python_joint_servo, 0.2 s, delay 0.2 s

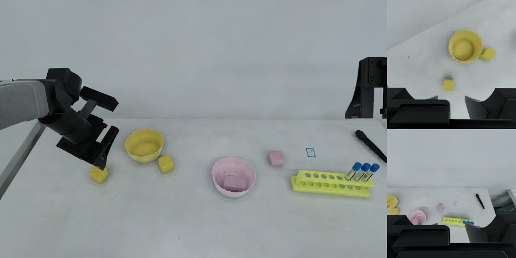R joints 1 72 72 -41 1 1, 338 -298 283, 74 0 -67, 0 -100 0, 73. L joints 2 102 75 -42 10 28, 370 308 98, 35 -15 -92, -46 -88 -3, 70. Camera -18 55 586, 72 -2 -69, -1 -100 1
right.servo_j([0.014, 1.263, 1.253, -0.720, 0.011, 0.012])
right.gripper.move(0.073)
left.servo_j([0.033, 1.778, 1.303, -0.732, 0.168, 0.494])
left.gripper.move(0.070)

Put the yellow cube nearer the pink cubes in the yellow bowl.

left.servo_j([0.046, 1.831, 1.306, -0.699, 0.178, 0.533])
